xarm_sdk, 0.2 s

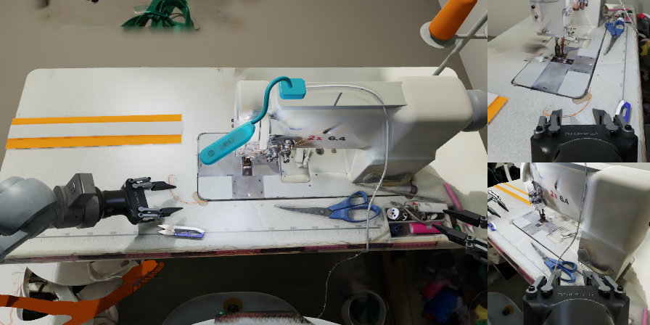R 241 -375 167, 58 53 -62, 67 -74 0, 36. L 347 132 25, 26 -75 -61, -95 -31 -1, 52. Camera 99 26 756, 41 -6 -91, -5 -100 5
right.set_servo_cartesian([241.2, -375.2, 167.5, -179.9, -51.9, 42.0])
right.set_gripper_position(298)
left.set_servo_cartesian([347.5, 132.0, 25.4, -179.0, -52.6, -72.5])
left.set_gripper_position(431)

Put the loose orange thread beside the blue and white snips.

right.set_servo_cartesian([241.2, -375.3, 167.3, -180.0, -51.9, 42.0])
right.set_gripper_position(303)
left.set_servo_cartesian([349.4, 159.9, 19.8, -179.0, -51.9, -73.0])
left.set_gripper_position(380)
